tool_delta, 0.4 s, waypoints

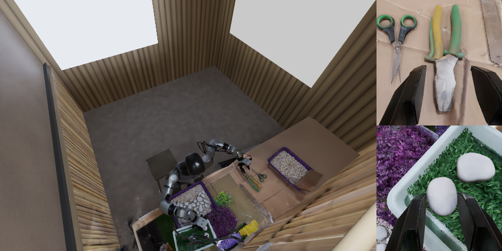R 100 1304 147, 61 71 -36, -52 1 -86, 28. L 475 1360 554, 48 59 -65, -80 -2 -60, 46. Camera 1433, 0 80 60, 100 0 0

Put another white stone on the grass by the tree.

R502499501499502499489 L501500500500499499499
